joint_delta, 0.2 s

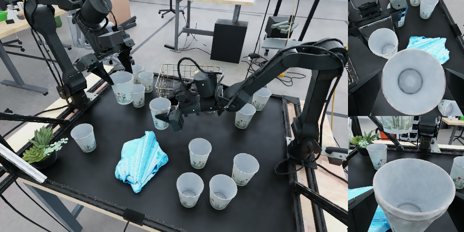R joints 7 102 47 35 0 0, -56 29 142, -11 94 -33, 99 12 1, 72. L joints -16 74 80 -60 0 0, -92 146 274, -17 -56 -81, -96 28 1, 75. Camera -550 -184 593, 70 24 -67, 32 -95 0

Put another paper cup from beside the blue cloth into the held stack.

R500500500500500500497 L498509522490489492498
